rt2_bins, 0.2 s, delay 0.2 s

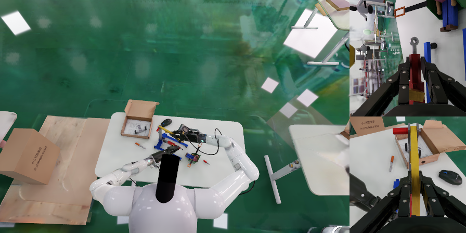R 495 -14 263, 35 79 -51, 91 -41 -1, 12. L 447 -61 112, 54 -76 -35, -33 19 -92, 20. Camera -116 -36 1495, 52 0 -85, 3 -100 1

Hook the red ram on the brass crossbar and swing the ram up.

0 128 128 128 128 128 128 255 129 128 128 128 128 128 232
